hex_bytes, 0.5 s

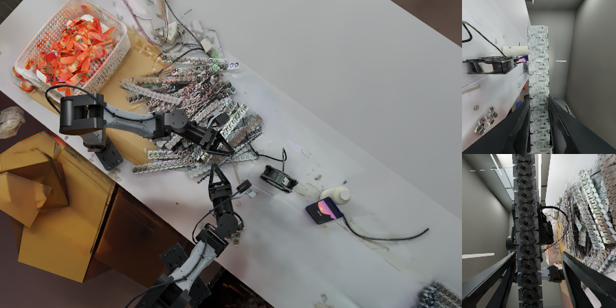R -49 1114 129, -21 4 98, -5 100 -5, 69. L -3 1104 185, 89 1 -46, 2 -100 1, 30. Camera 1323, 0 99 16, 100 0 0

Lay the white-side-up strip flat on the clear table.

7FC7FC8097FC7F37F44DD8007FA7F7800800800FFF
